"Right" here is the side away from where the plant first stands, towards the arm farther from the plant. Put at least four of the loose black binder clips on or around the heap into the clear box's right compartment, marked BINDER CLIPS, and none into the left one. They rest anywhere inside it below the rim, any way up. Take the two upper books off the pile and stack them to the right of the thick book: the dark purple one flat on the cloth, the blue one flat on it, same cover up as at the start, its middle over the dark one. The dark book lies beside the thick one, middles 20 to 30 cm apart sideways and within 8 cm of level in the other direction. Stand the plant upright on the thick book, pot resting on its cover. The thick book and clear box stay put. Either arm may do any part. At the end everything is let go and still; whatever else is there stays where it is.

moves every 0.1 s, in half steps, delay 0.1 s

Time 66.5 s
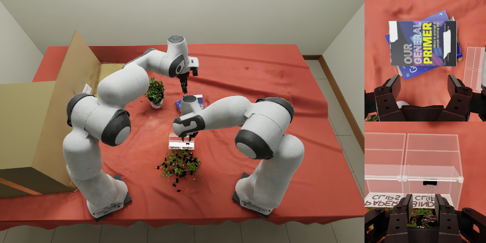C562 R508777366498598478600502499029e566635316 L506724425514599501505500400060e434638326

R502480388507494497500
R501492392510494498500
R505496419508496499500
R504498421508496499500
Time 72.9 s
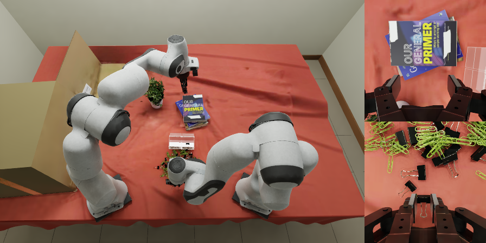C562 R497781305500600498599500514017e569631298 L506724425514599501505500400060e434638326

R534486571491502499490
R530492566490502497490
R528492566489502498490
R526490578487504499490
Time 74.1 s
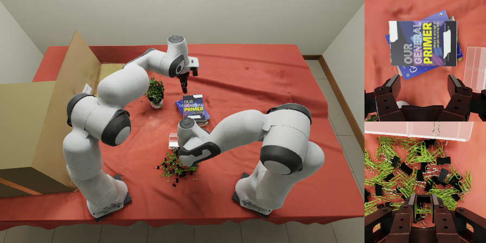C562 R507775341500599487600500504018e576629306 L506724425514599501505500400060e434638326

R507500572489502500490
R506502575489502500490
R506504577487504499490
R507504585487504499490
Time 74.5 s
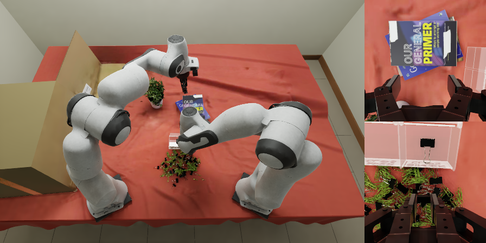C562 R510773352500599483600500500018e575630310 L506724425514599501505500400060e434638326

R505504573487502501490
R502520566489502500490
R499532554489502500490
R498538544489500500490
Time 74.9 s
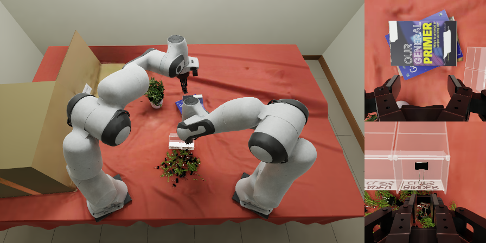C562 R512773363500598480600500497018e573632313 L506724425514599501505500400060e434638326

R497544531492500501490
R495544521492498501490
R494540513494498502490
R492536512
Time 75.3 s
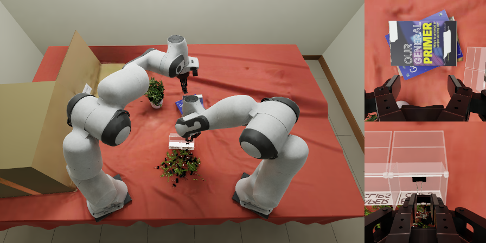C562 R513778367501597477600498496018e568634317 L506724425514599501505500400060e434638326

R491532510
R490528513
R489528511
R489528511
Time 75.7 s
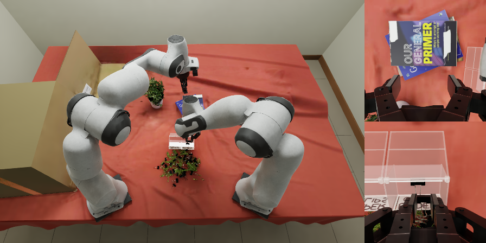C562 R513781367501597476600498496018e565636318 L506724425514599501505500400060e434638326

R489526511
R488522509
R488518509
R488514509
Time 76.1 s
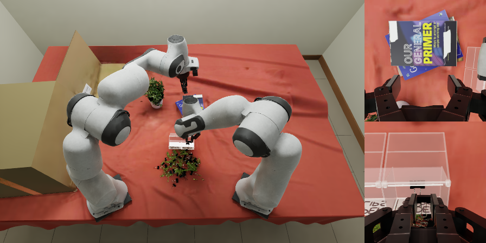C562 R513783367501597476600498496018e564637319 L506724426514599501505500400060e434638326

R488512509500498504490
R492512507
R494510507
R497506503
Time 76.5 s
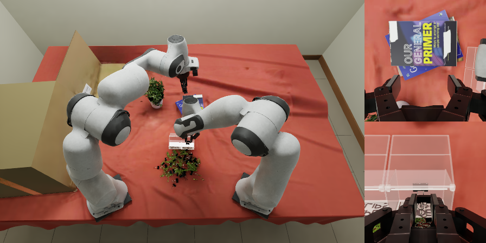C562 R512784368500597476600499497018e563637320 L506724426514599501505500400060e434638326

hold
hold
hold
R501496497
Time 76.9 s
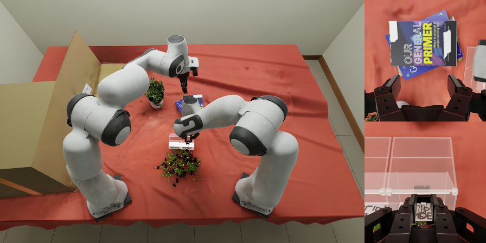C562 R511785369500597476600499497018e562638321 L506724426514599501505500400060e434638326

hold
R501496497
R501496497
R501496497
R501496497
hold
R501496497
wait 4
R503500497
R503500497
R503500497
R503500497500500500514
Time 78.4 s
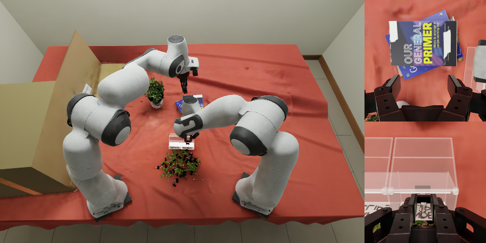C562 R511784369500597476600500497018e562638321 L506724426514599501505500400060e434638326

R503500497500500500507
R501500497500500500507
hold
hold
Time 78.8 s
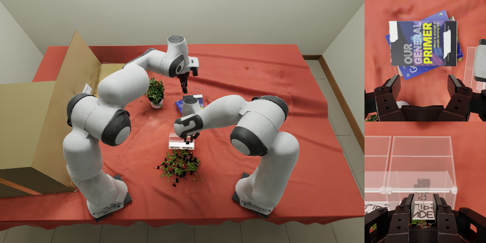C562 R512784368500597476600500497024e562638321 L506724426514599501505500400060e434638326

hold
hold
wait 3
R500470500
R500438500
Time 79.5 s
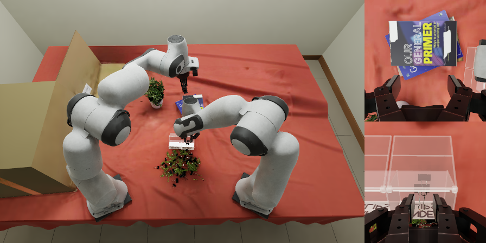C562 R511784368500597476600500497024e563637320 L506724426514599501505500400060e434638326

R491432471502508499500
R486434443503514497500
R488450425505518496500
R487472411506520493500
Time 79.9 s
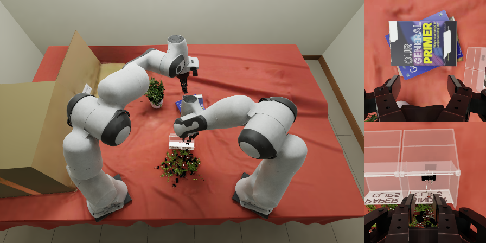C562 R508776365497597478600501492024e568634316 L506724426514599501505500400060e434638326

R486490409506520493500
R482502410509522495500
R489506438509516496500
R486506441509518496500
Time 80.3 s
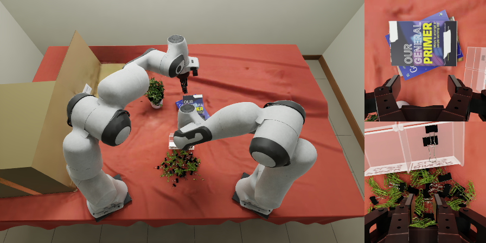C562 R505774350498598480598499482024e572631310 L506724426514599501505500400060e434638326

R482504438509520496500
R478504427511524496500
R482502443509516496500
R481504439509516496506
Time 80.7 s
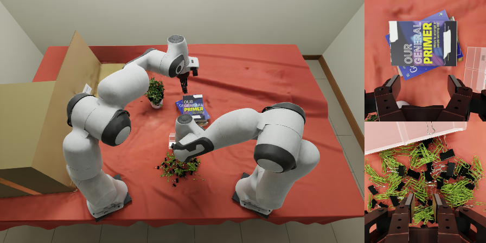C562 R501775340498599483596498472024e573630307 L506724426514599501505500400060e434638326

R480504437509520496506
R476506428510524498500
R482504443508518499500
R481504439507516497500
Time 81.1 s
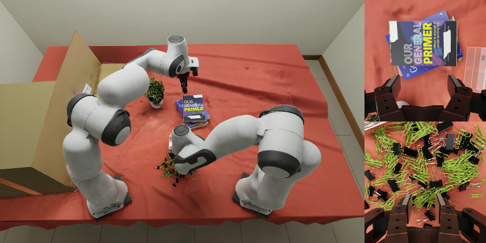C562 R498776329498599487593497463030e572630304 L506724426514599501505500400060e434638326

R477504436509520496500
R472506427509522496500
R478506442508516499500
R476508438508518499500
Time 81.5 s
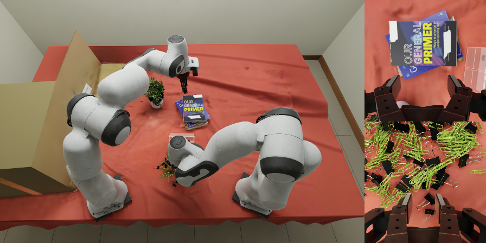C562 R495776318498600491589497454030e572630301 L506724426514599501505500400060e434638326

R475512437509520496500
R470516428509524496500
R474516444507518497500
R474538456507518497500
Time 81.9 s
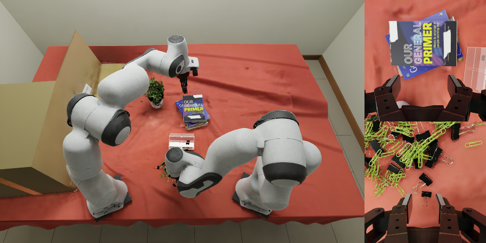C562 R492776307498600494584498445030e571630299 L506724426514599501505500400060e434638326

R477556473509518496500
R475568480509518496500
R476568483507516495500
R475562490505512496500
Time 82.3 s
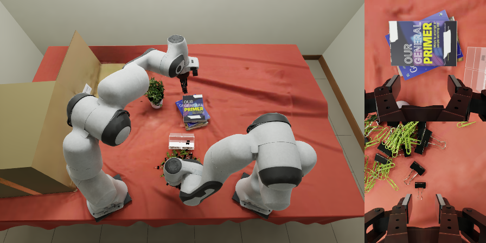C562 R491781301499600498579500438030e566632297 L506724426514599501505500400060e434638326

R474554499504508499500
R475546508
R478542509
R480538510
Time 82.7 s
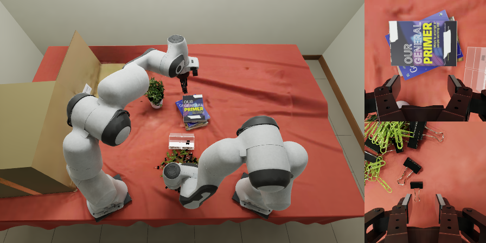C562 R491787299499600499576500435030e560635297 L506724426514599501505500400060e434638326

R479532508
R479532508
R479532508
R481530507
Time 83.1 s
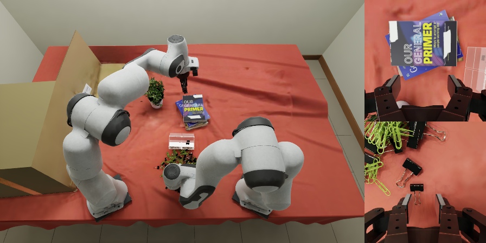C562 R491790299499600499576500435030e557636297 L506724426514599501505500400060e434638326

R481526507
R481520507
R481516507
R481516507
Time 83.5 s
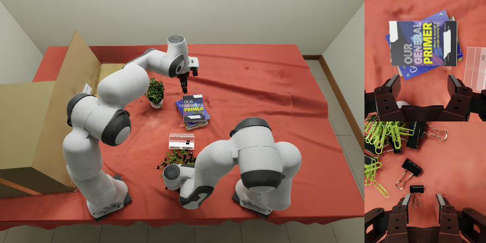C562 R490792299500600499576500435030e555637297 L506724426514599501505500400060e434638326

R481514507
R486514508
R490512506
R495508504
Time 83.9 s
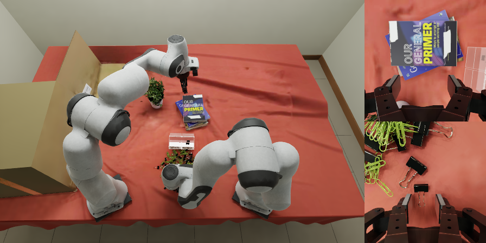C562 R489793300500600500576500435030e554638297 L506724426514599501505500400060e434638326

hold
hold
R501496497
R501494497
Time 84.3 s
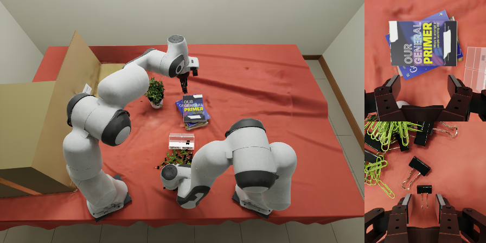C562 R488794300500600500576500435030e552639297 L506724426514599501505500400060e434638326

R502496499
R502496499
R503496501
R503496501
R503496501
R502496499
R502496499
R502496499
R502496499
R504498499
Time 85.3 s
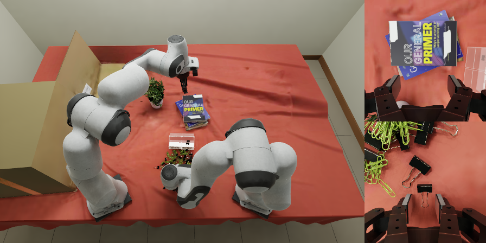C562 R488794300500600500576500435030e552639297 L506724426514599501505500400060e434638326

R504498500
R506500500
R506500500
R504500500499500498470
R504500499499500498470
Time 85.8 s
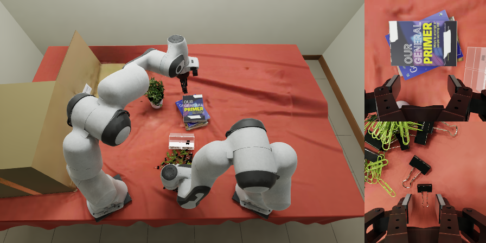C562 R488794300500600500576500435029e552639297 L506724426514599501505500400060e434638326

R502498499499500498473
R502498499499500498482
R502498499499500498491
R502500499499500498492
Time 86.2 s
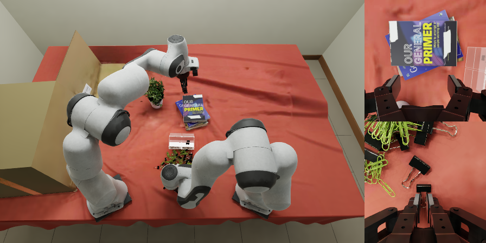C562 R488794300500600500576500435008e553639297 L506724426514599501505500400060e434638326

R502500499499500498492
R502500499500500500492
hold
hold
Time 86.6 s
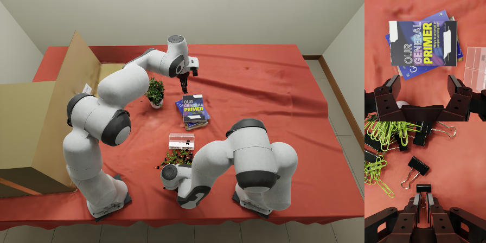C562 R488794300500600500576500435008e553638297 L506724426514599501505500400060e434638326

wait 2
R501470502
R501440504
R510414532498490501492
R519400561494482502492
R531420586493476503492
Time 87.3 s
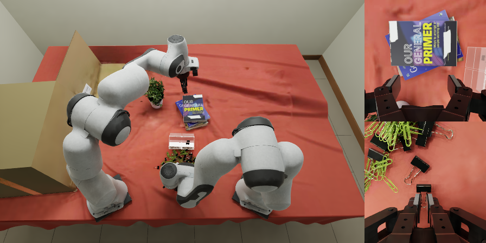C562 R488787301500600499577499436008e559635297 L506724426514599501505500400060e434638326

R538446599489474504492
R542472597489472504492
R532490565493478503492
R528496562493478503492
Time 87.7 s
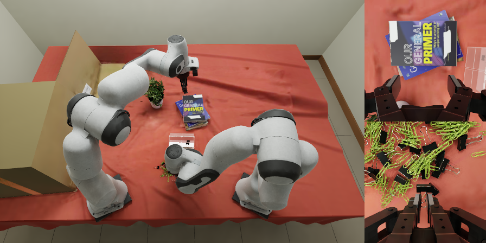C562 R493778316499600495584498446008e569631301 L506724426514599501505500400060e434638326

R525496563491474504492
R527492575489472504492
R520492563493480503492
R520490567493480505492
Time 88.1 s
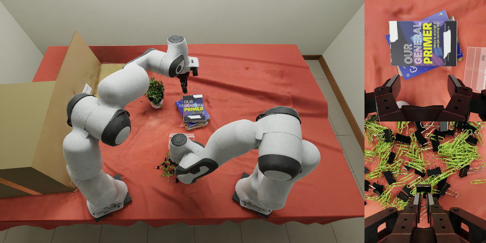C562 R497777325499600491590497456008e571630303 L506724426514599501505500400060e434638326

R519490570491476505492
R520490580489472504492
R512492564491480504492
R509490572491480504492
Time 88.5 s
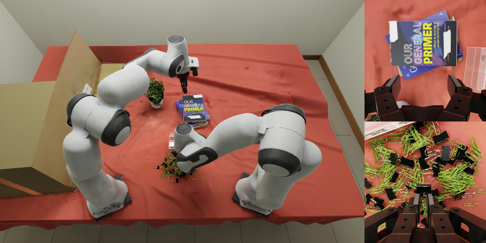C562 R502776335498599487594497467008e574630306 L506724426514599501505500400060e434638326

R510490575491476504492
R512490586489472504492
R506496571491480505492
R508498576491480505492
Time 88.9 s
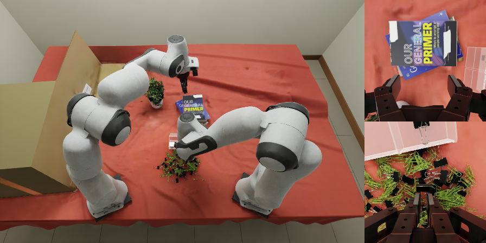C562 R506774346499599483597498478008e575630308 L506724426514599501505500400060e434638326

R510504580491476504492
R512506586491474504492
R504510571493480503492
R501526564492484501492
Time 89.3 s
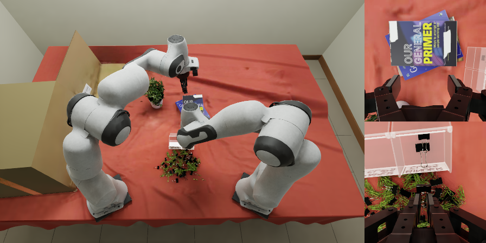C562 R510772355498598480599499489008e575630311 L506724426514599501505500400060e434638326

R497538553492486501492
R495544547494486500492
R492548540496490500492
R490548530496494500492
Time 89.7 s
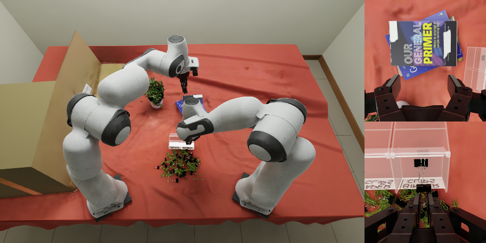C562 R512774361499597477600500495008e572632314 L506724426514599501505500400060e434638326

R488544524
R486540520
R486538520
R485532523
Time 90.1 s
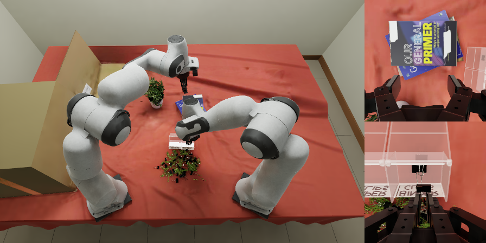C562 R512779362501597475600499497008e568634317 L506724426514599501505500400060e434638326

R485534523
R485534523
R485534521
R485528521
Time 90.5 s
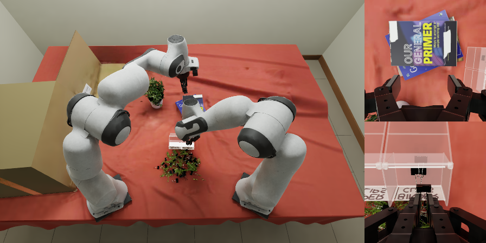C562 R512781362501597474600498497008e567635318 L506724426514599501505500400060e434638326

R483524522
R483520522
R482520520
R482520520
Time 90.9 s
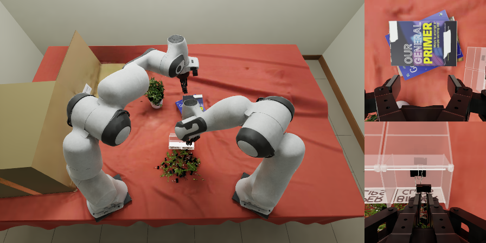C562 R512782363501597475600498497008e566636319 L506724426514599501505500400060e434638326

R487518516
R492514512
R496508506
hold
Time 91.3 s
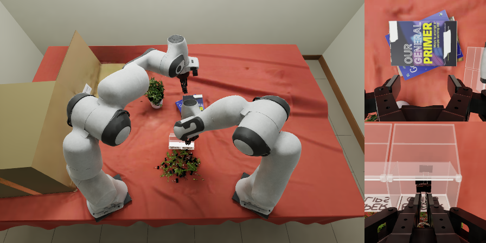C562 R511784365500597475600499497008e564637320 L506724426514599501505500400060e434638326

hold
R499494498
R501494497
R501494497
R501496497
R501496497
R501496497
R501496497
R501496497
R503496497
R503496497
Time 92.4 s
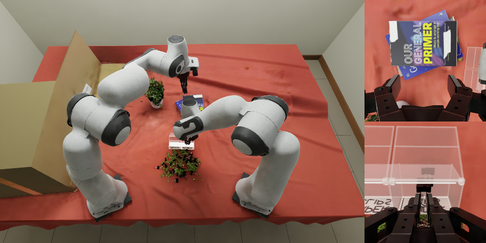C562 R510785365500597476600500497008e563637321 L506724426514599501505500400060e434638326

R503498497
R505498496
R505500496
R505500496
R503500497
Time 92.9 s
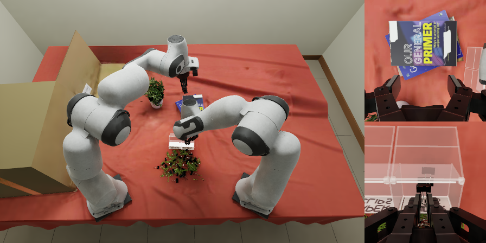C562 R510784365500597476600500497008e563637320 L506724426514599501505500400060e434638326

hold
hold
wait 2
R500500500500500500514
R500500500500500500512
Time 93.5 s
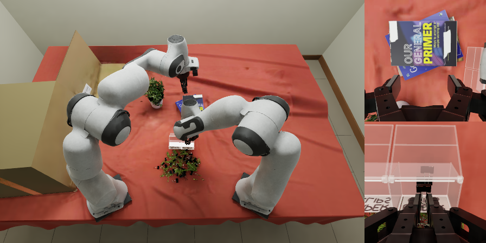C562 R510784365500597476600500497008e563637320 L506724426514599501505500400060e434638326

R500500500500500500512
hold
hold
hold
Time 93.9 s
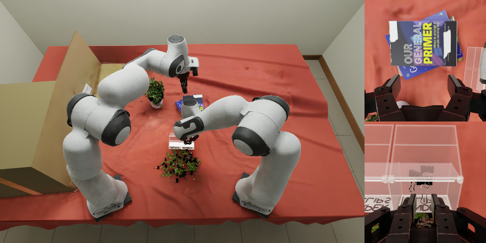C562 R510784365500597476600500497020e563637320 L506724426514599501505500400060e434638326

hold
hold
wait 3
R500468500
R499436498
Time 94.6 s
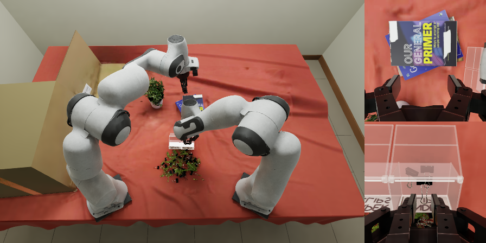C562 R510784365499597476600500497020e564637320 L506724426514599501505500400060e434638326

R486426486501514497500
R476426477505526496500
R463452465506538493500
R456480453507544491500
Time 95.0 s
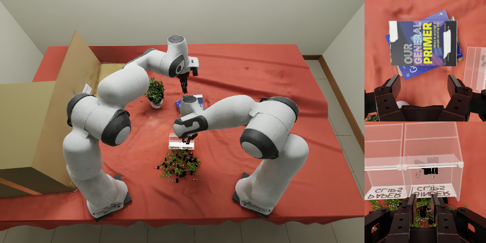C562 R507775364496597476599501489020e568634317 L506724426514599501505500400060e434638326

R449500447506548489500
R446512450508550488500
R441516454509552490500
R441518459509554490500
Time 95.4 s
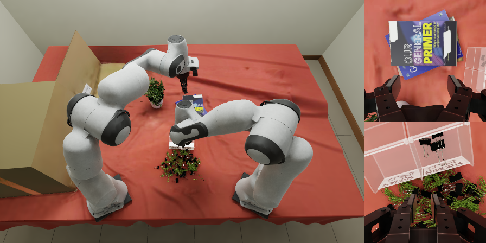C562 R499772355495598479594497465020e569633313 L506724426514599501505500400060e434638326

R438520462510554492518
R436522463512554491518
R436524463511554489515
R434526461511554489507
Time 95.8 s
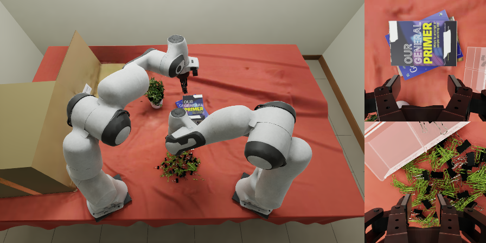C562 R491773348494598484580495441035e567633310 L506724426514599501505500400060e434638326

R431524465511552489500
R425524467512552491500
R422524470512552491500
R421526473512554491500
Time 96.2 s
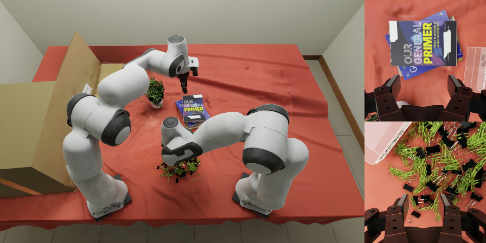C562 R482774339494599488561494421039e563634307 L506724426514599501505500400060e434638326

R422526475512554491500
R422528477512554491500
R428538481513552490500
R432546486513552490500
